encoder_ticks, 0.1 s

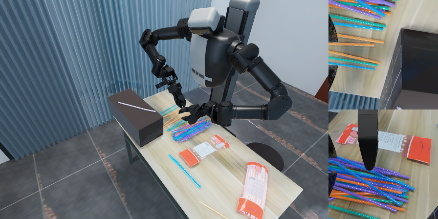R joints -67 -57 98 -131 -136 20 -33, 228 21 178, -5 64 -76, 21 -74 -64, 20. L joints 7 62 -26 -128 130 28 31, 272 62 150, 21 -72 -66, 18 -64 75, 32. Camera 892 769 997, -43 -63 -65, -83 56 0
1281,1401,3162,562,499,2274,1676,20,2129,2753,1753,597,3523,2361,2403,32

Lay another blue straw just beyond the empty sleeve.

1281,1401,3162,562,499,2274,1676,21,2123,2758,1745,596,3528,2365,2406,32
